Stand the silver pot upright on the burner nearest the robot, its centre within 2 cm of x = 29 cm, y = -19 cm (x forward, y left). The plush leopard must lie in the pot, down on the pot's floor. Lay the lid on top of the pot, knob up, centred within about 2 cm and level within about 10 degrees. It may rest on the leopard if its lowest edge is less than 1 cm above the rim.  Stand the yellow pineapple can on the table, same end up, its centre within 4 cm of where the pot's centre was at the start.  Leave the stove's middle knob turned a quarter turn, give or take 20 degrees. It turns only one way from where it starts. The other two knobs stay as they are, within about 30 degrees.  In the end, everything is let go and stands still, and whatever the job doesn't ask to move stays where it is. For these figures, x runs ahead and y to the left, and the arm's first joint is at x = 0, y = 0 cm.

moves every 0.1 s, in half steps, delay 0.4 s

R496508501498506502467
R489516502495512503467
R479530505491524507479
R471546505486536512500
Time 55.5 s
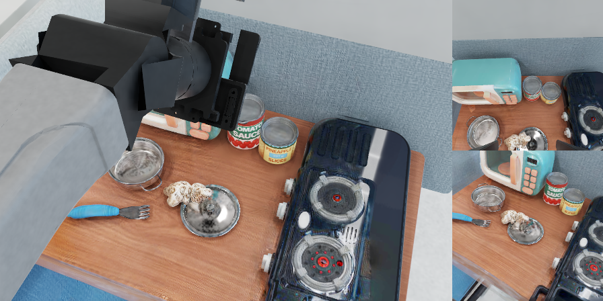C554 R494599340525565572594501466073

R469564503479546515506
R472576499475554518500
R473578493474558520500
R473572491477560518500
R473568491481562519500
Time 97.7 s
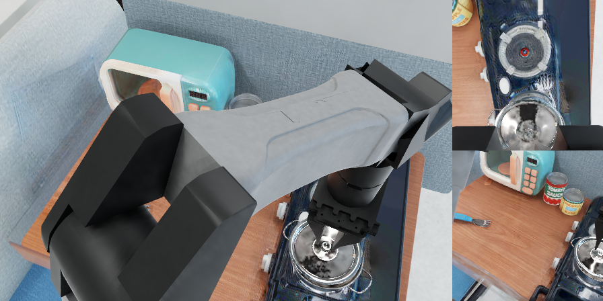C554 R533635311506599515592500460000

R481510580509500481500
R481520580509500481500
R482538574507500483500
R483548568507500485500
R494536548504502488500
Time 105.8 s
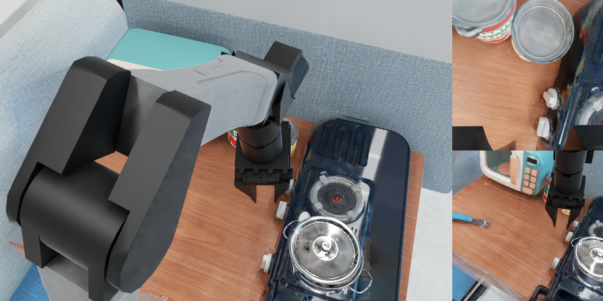C554 R516648337515597521599487491046

R537472573545458508500
R534472577545456509500
R532476578543456511500
R520490560531466509500
R514502549525470510500
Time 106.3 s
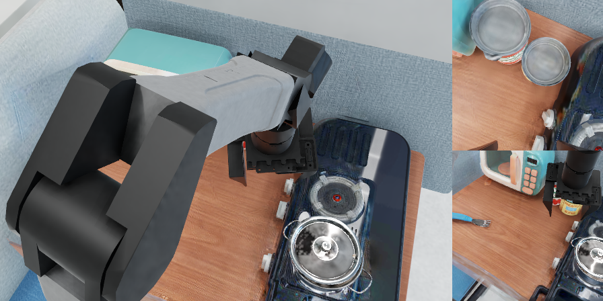C554 R520646343502591541600494507074

R510506540520472511500
R512504538517476509500
R513502533514478511500
R508504526513480510500
R506506523512480512500
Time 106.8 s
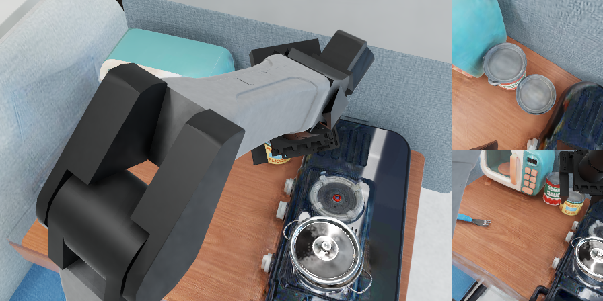C554 R524641353488580559597496525074

R507510519510482512500
R507512519508484512500
R503512517507486509500
R502512514505488509500
R500512512505490509500
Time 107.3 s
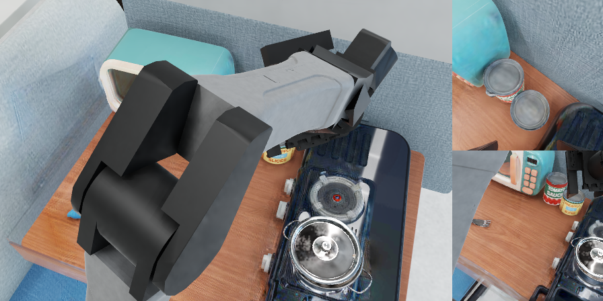C554 R527640358479573565594497534074

R503512509503492507500
R503514505501496506500
R503514505
R503514505
R505516505
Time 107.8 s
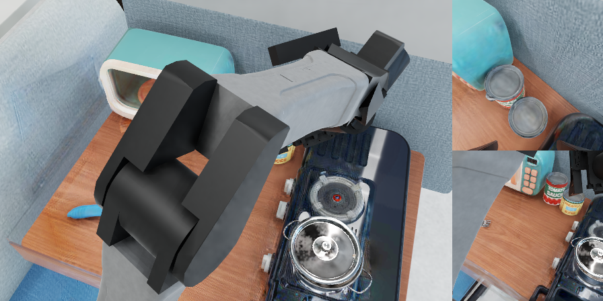C554 R527639360472569566592499540074

R504514503
R502510500
hold
hold
R502496502
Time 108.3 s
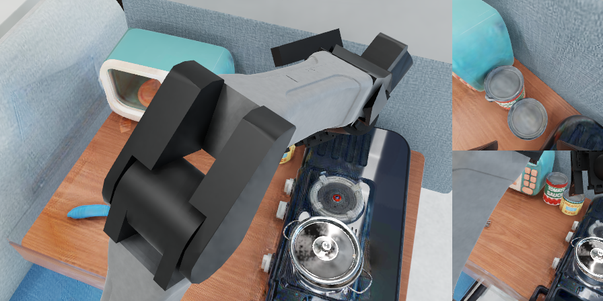C554 R528641360470569566591500540074

hold
hold
hold
hold
R497506506
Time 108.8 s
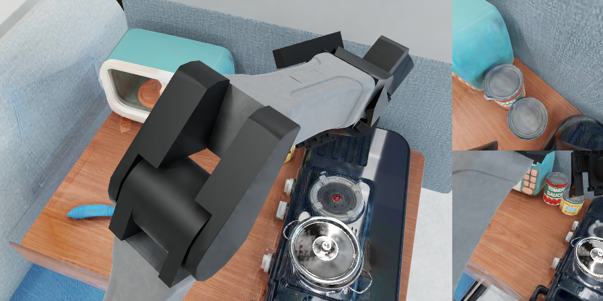C554 R528641360470569566591501541074

R496512512
R490524525
R488532535
R488528535
R486526536
R490522533
R493520529
R496518522
R497516520
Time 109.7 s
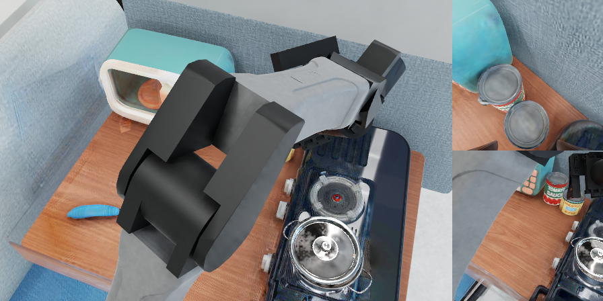C554 R526645364469569566591502541074

R497516520
R495518519
R495516517
R493514515
R495514515
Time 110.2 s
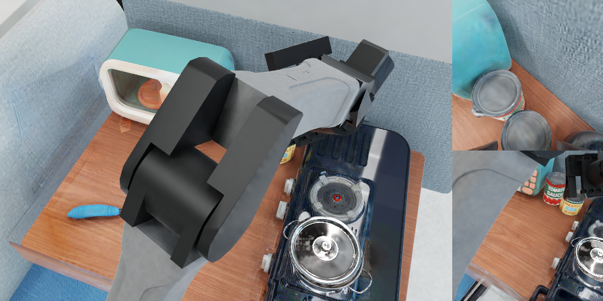C554 R526648367469568566591502541074

R496512513
R496512510
R497508508
R497508506
R497508506
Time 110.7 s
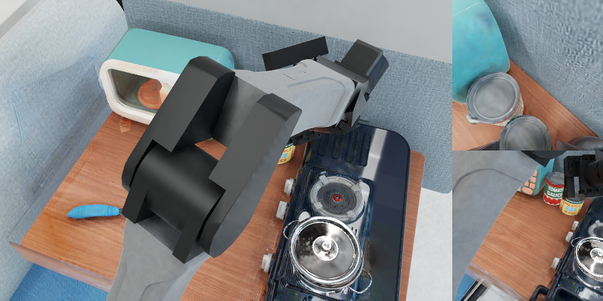C554 R525649369469568566591501541074

R497508506
R497508506
R498508502
R498508498
R499506496
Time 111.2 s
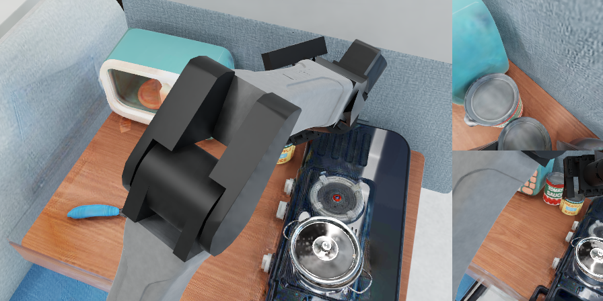C554 R525650369470568567591501541074

R499504496
R499504496
R496504497
R498502498
R498502498
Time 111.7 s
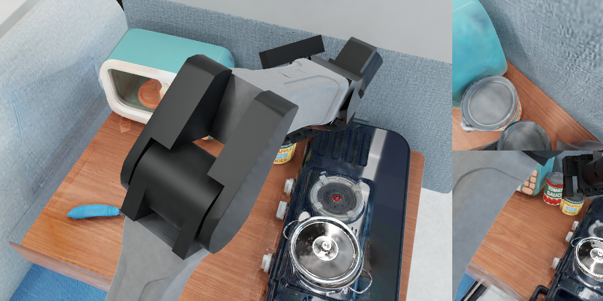C554 R525650370471569566592500540074

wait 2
R500500500500498500460
R500500500500498500460
R500500500500498500460
R500500498498500500460
R500500498498500500460
hold
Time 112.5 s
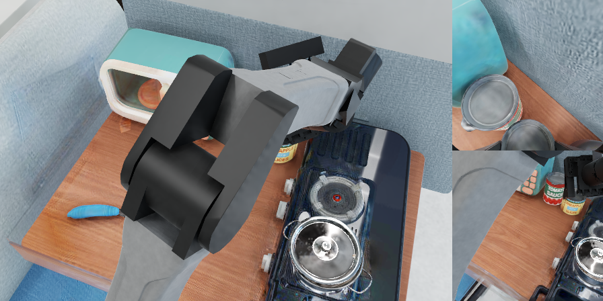C554 R524650370471569566592501540063

R499490496
R497480491
R494458485
R494434477
R491408470
R493382466
R496370461509500493490
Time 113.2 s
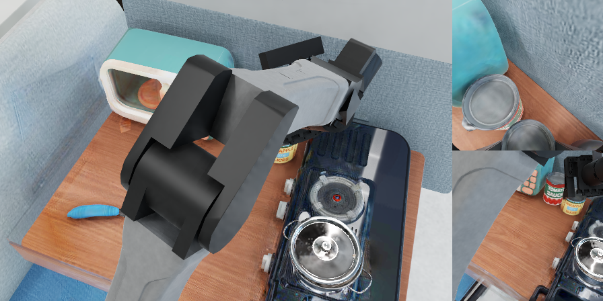C554 R524651369470569566592502540063

R504368454512500490490
R507398434512500492490
R504432417509500493490
R482470412506498499490
R463490417506498501490
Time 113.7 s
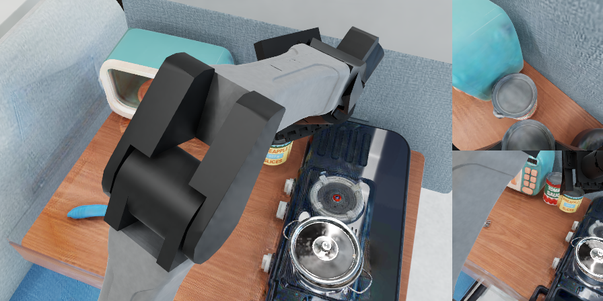C554 R521639363468571563591505541063

R439490451509496497490
R427482486513496494490
R430474517518496491490
R427474535518498489490
R427480537516502490490
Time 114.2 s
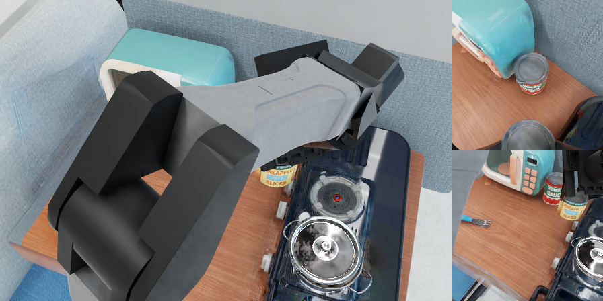C554 R517638345468573561592508539063

R430482533516506490490
R432482531516508490490
R436482534516508490490
R435480538515510492490
R435482540515510492490
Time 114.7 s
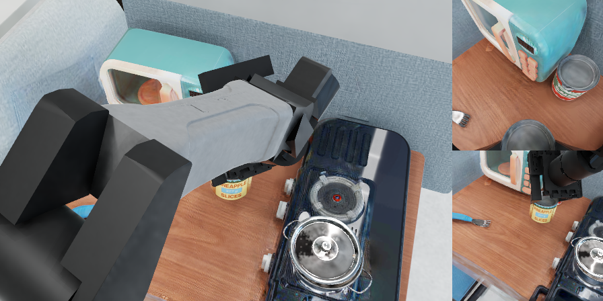C554 R498641345465572560590507544063

R434482544515510494490
R435482548515510494490
R440480557515510496490
R443480562517510497490
R467480551514510498490
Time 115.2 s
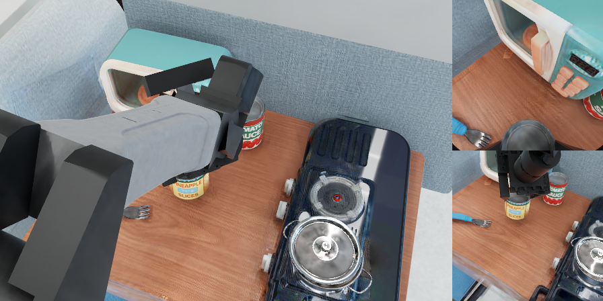C554 R481644348467573559589505544063

R470492544512510500490
R473500538510510500490
R476498537510508500490
R471500530510506500490
R478500523510506502490
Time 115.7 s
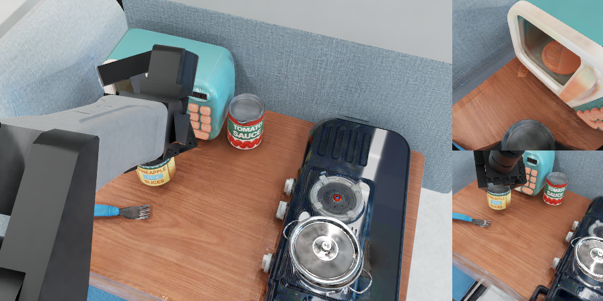C554 R470645356468572561590502544063

R481502519508506501490
R485500516508504501490
R486500514508504501490
R486498512508504501490
R486500512508504501490
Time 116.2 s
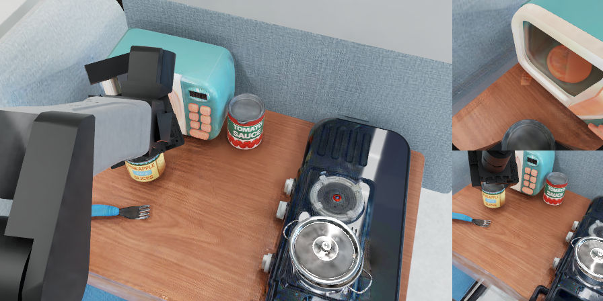C554 R465648359470572563591501542063

R486498512508502501490
R488496512508502501490
R488496512508502501490
R490494511508502501490
R493494507506502503490
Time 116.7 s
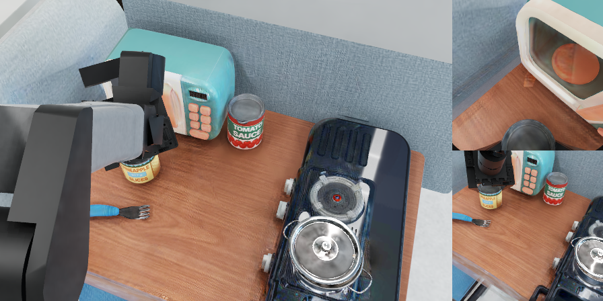C554 R462650360471572563591500541063

R495494505
R497494504
R497494504
R497494504
R497494504
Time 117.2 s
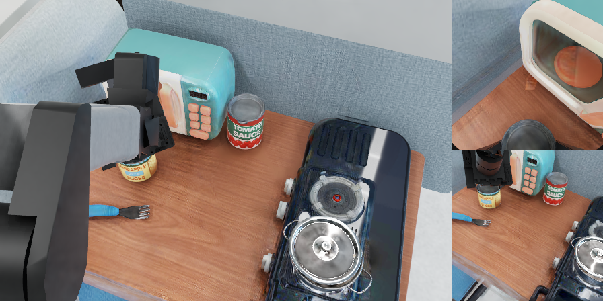C554 R461650361471571564591500541063

R497494504
R498494502
R498494502
R498494502
R498494502
R498494502
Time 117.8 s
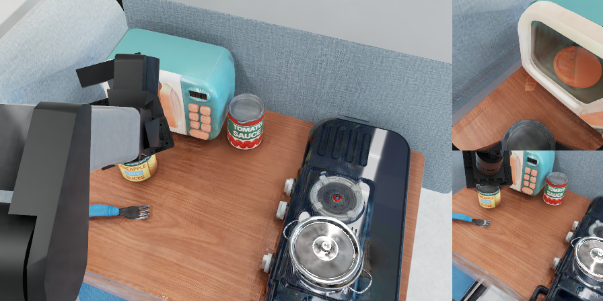C554 R461650361471571565592500540063

R498494502
R498494502
R498496502
R498496502
R498496502
R500496502
R500496502
R500496502
R500496502
R502496502
R502496502
R502496502
R502496500502500498514
R502496500502500498512
R500498500500500498512
hold
R500506498
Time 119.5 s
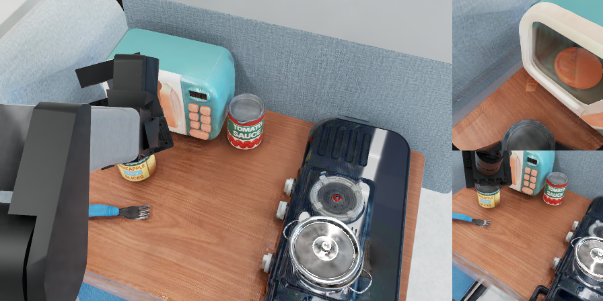C554 R461650361471570565591500541063

R500506498
R503506496
R506500491
R509494485
R512480474
R519468461
R520462453
R525466447
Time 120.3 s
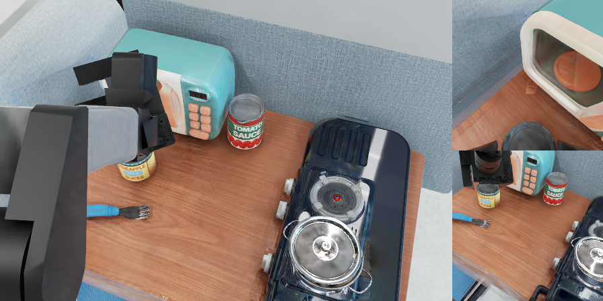C554 R461649361471569566591500541075

R523476449494500501500
R519484448491500503500
R514492454489498502500
R511494457491498503500
R508498465491498503500
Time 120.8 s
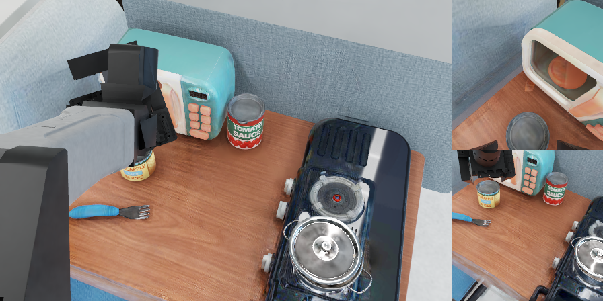C554 R463639356472567569592497540075

R507500471493498503500
R504504478493498503500
R505508483493498503500
R505508485494500501500
R504506487
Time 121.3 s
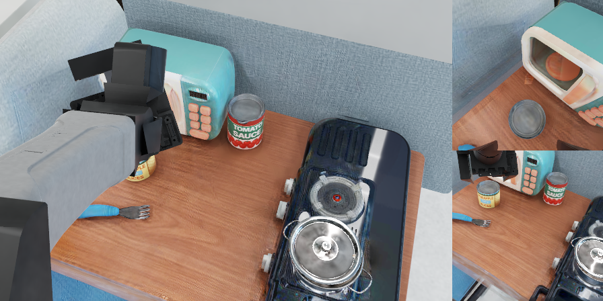C554 R465636351472568568592498540075

R504506488
R504506490
R506504491
R503504492
R501502496
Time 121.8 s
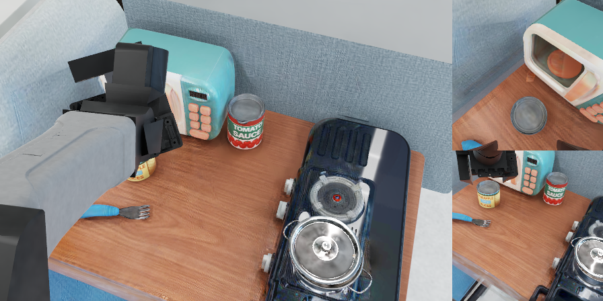C554 R465636350471569566591499541075

hold
hold
hold
hold
hold
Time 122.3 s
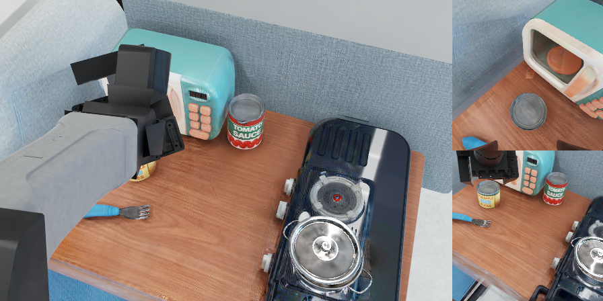C554 R466637349472570565592499540075

hold
hold
hold
hold
hold
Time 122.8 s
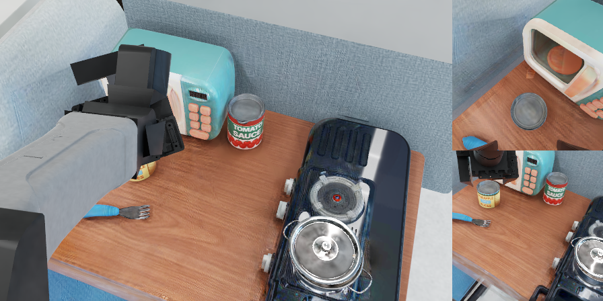C554 R466637349472570565592500540075

hold
hold
hold
hold
hold
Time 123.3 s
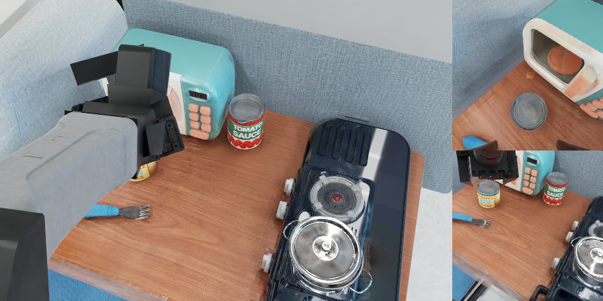C554 R466637349472570565592500540075

done
